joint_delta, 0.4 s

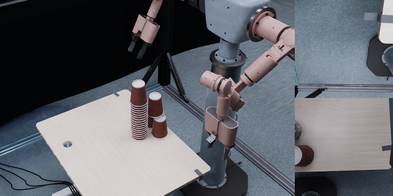R joints 45 86 -41 -113 91 47 102, 405 -256 375, 47 0 -88, 1 -100 0, 82. L joints -129 -106 84 -103 27 138 13, 424 432 255, 0 2 -100, 4 -100 -2, 82. Camera 1288 1254 1414, -43 -67 -61, -84 54 0

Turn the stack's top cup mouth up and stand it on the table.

R496486504502504507483500
